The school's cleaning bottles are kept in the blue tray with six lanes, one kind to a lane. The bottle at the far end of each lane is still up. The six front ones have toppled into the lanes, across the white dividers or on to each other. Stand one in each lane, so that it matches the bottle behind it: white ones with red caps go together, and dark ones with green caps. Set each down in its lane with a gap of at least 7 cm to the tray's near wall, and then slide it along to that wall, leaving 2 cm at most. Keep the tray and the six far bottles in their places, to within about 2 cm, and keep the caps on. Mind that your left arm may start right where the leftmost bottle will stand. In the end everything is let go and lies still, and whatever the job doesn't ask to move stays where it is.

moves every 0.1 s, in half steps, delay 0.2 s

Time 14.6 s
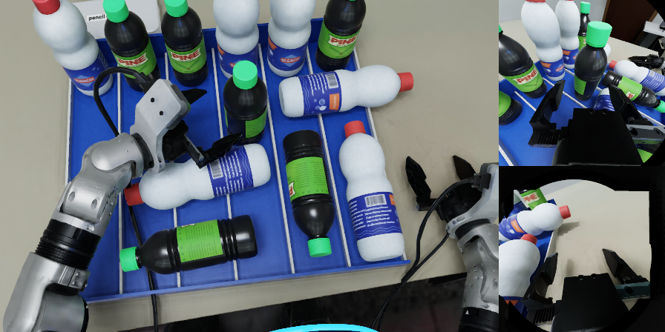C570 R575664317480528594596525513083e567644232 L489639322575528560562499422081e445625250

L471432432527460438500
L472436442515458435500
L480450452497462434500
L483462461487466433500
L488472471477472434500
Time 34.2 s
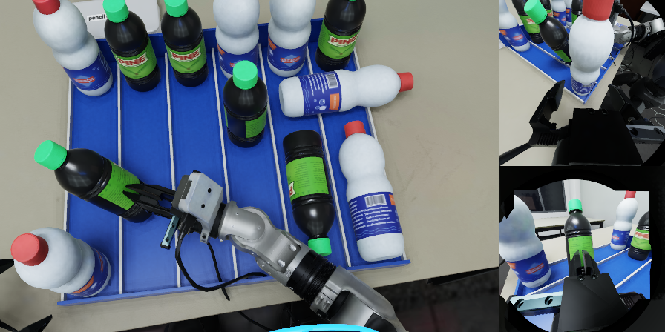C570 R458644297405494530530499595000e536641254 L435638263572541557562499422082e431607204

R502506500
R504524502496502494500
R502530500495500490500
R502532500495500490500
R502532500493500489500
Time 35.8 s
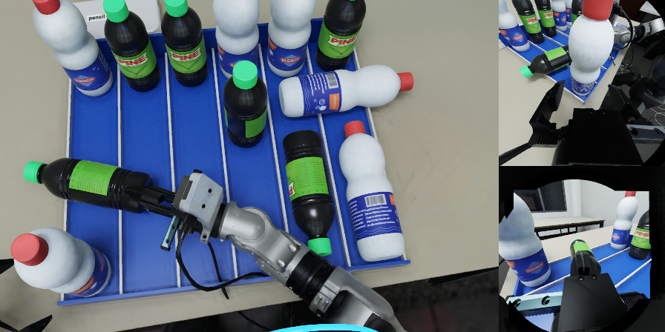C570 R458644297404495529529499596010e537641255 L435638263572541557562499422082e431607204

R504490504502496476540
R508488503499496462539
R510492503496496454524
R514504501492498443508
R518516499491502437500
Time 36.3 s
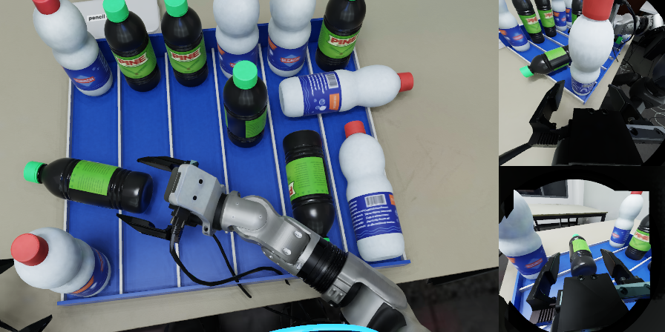C570 R459643298404512526526493596078e539638259 L435638263572541557562499422082e431607204

R524528500493504435500
R526532500497504438500
R526530502498504448500
R524524502499504458500
R516516503500504476500
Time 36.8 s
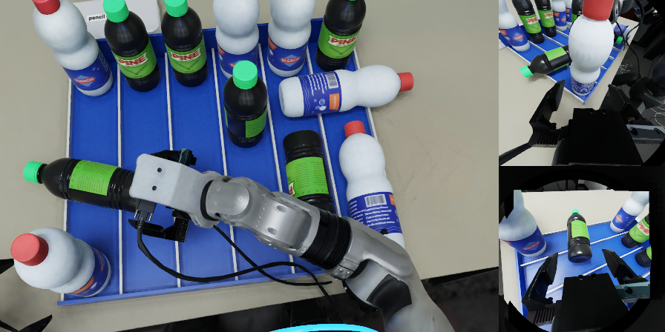C570 R462646297419553525520484597083e538628267 L435638263572541557562499422082e431607204

R510510507499506488500
R503502508
R503496510
R503494510
R501494510
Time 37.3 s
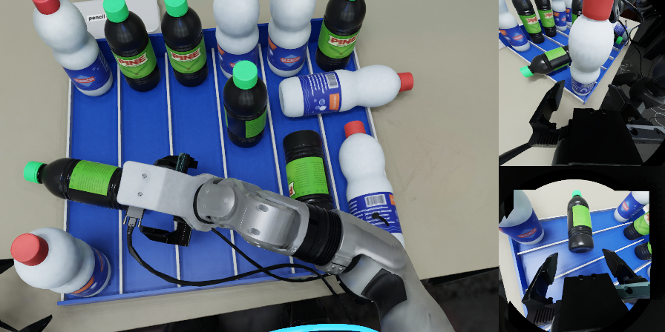C570 R464649296428565525517481597083e536625269 L435638263572541557562499422082e431607204

R501494510
R502496506
hold
hold
hold
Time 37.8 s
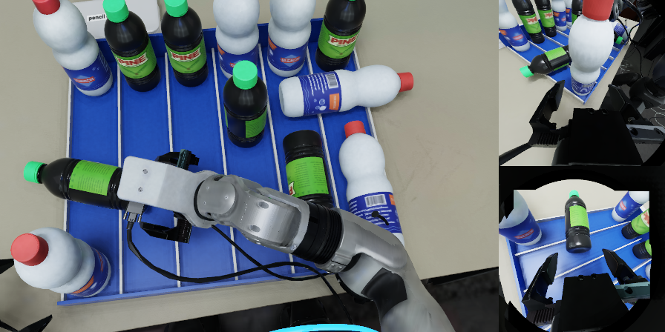C570 R465649298428564527519481596083e535624269 L435638263572541557562499422082e431607204

hold
R488510503502498504500
R475518508
R463532513504500504500
R459540517504500504500
R460540519506500504500
R466542520
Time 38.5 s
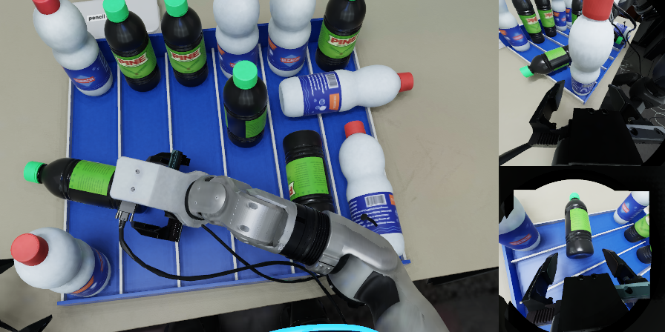C570 R460652299426562527520482596083e533625268 L435638263572541557562499422082e431607204

R473532514
R479524510
R491518509
R492512503
R496506502504498500460
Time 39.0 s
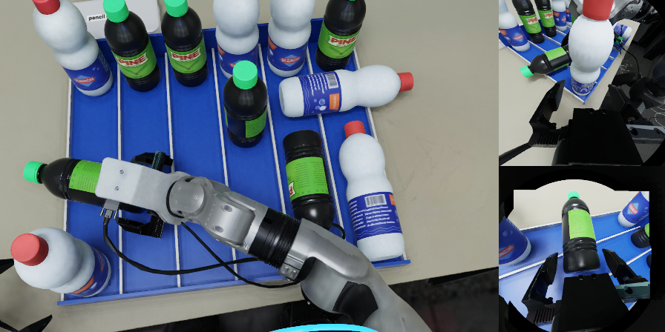C570 R453659302425560528521481596083e525625265 L435638263572541557562499422082e431607204

R496504498504498500460
R498502498502498498460
R500502498502498498460
R500502498502498498460
R500502498502498498460
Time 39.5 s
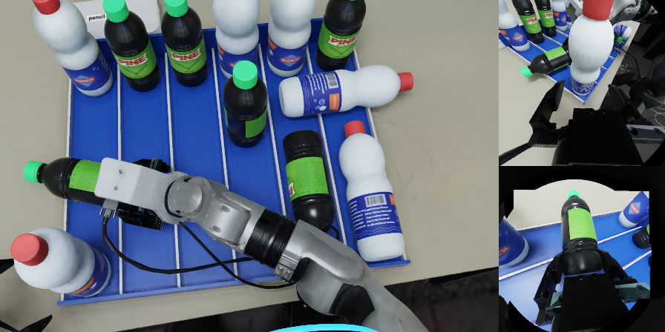C570 R452659302425560528521481596063e524625265 L435638263572541557562499422082e431607204

R508494497
R517486493
R537482485
R555482486502500504490
R568482479502498506490
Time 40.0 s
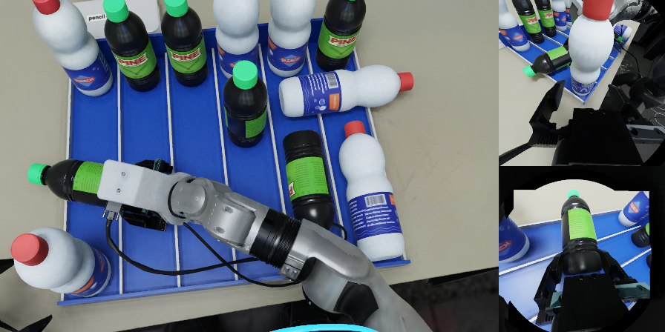C570 R455659301426561528520480596063e528626265 L435638263572541557562499422082e431607204

R572484475502498506490
R572482471501498508490
R576482476501498508490
R576484478501500508490
R572482475503498510490
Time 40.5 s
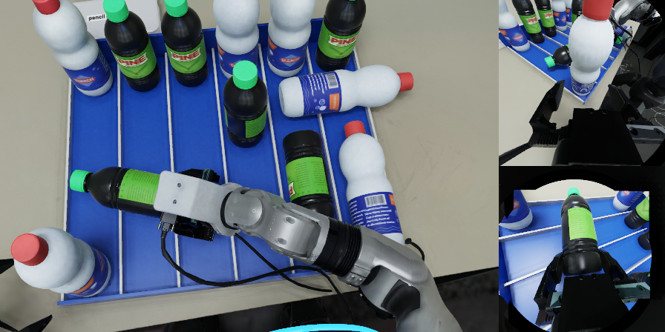C570 R475659297426561529521480596062e547632264 L435638263572541557562499422082e431607204

R560488478503498510490
R552494482501498508490
R533498488501498508490
R525502494
R510500499500500504521
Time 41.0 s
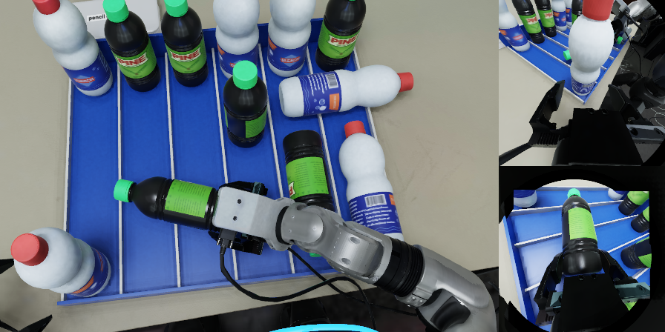C570 R488659294424558530522479595062e561633259 L435638263572541557562499422082e431607204

R506502500498500500521
R506502502498502500518
R506500504
R506500504
R506500502
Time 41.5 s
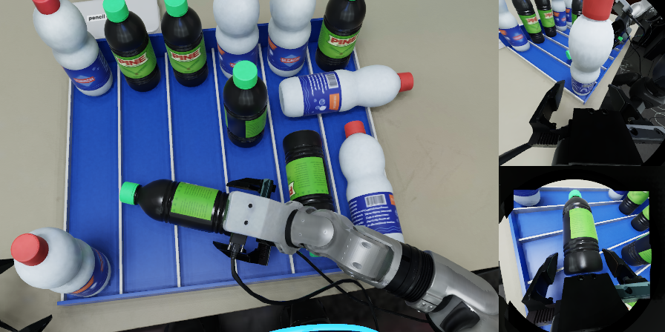C570 R490659293423556529521480596082e564633258 L435638263572541557562499422082e431607204

R504500502
R500492500
R496482498500498502500
R490458493498494504500
R485440491497490508500
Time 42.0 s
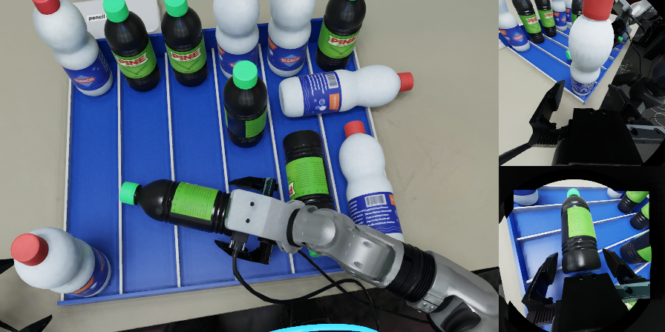C570 R490659293423557529522480596083e563632259 L435638263572541557562499422082e431607204

R471418490491490507500
R458404493487488507500
R437428507476498500500
R428466523467506491500e396466548
R439502531467514485500
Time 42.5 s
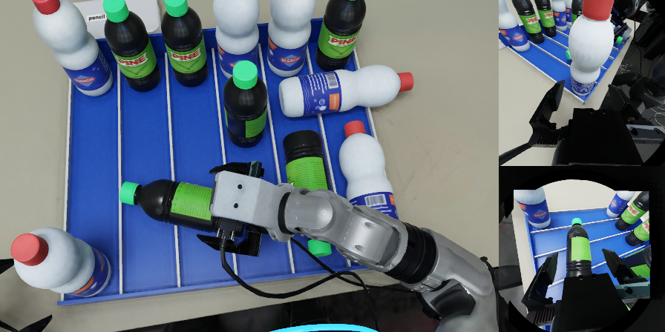C570 R482640292418554520515486598083e557627265 L435638263572541557562499422082e431607204

R459516535475518484500
R484516525487514489500
R495508516494508494500
R503502510
R500498506
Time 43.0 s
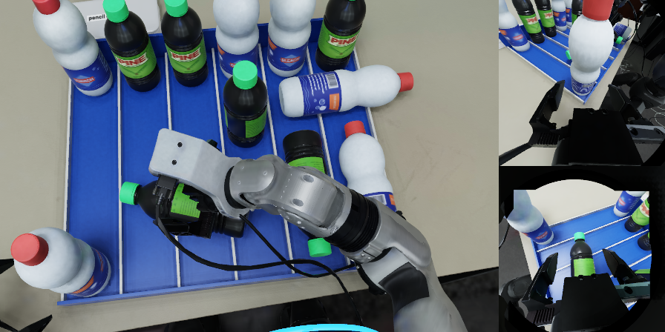C570 R472641296423562515521501598083e542623270 L435638263572541557562499422082e431607204

hold
R498496502
hold
hold
hold
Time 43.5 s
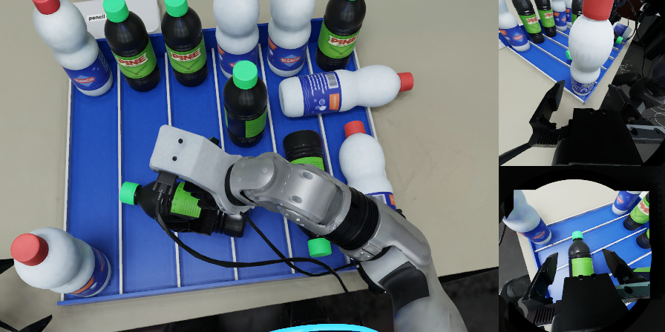C570 R472641296424563516522501598083e542622271 L435638263572541557562499422082e431607204

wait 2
R494518502499498490500
R488536501496496480500
R484560501492496467500
R486574501491498461500
R494576504491500461500
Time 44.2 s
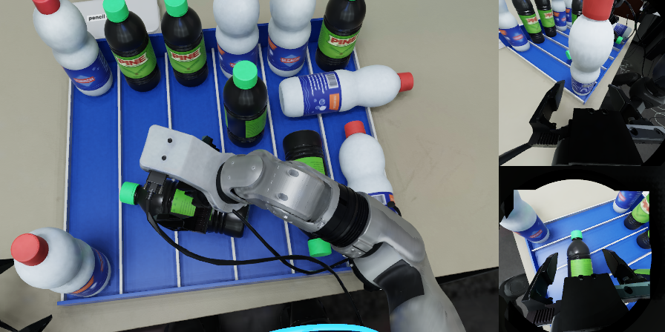C570 R470645297430570515521500598083e537620271 L435638263572541557562499422082e431607204

R502572506493502465500
R506560506494502473500
R506544506496502480500
R506528504497502486500
R506520504499502490500
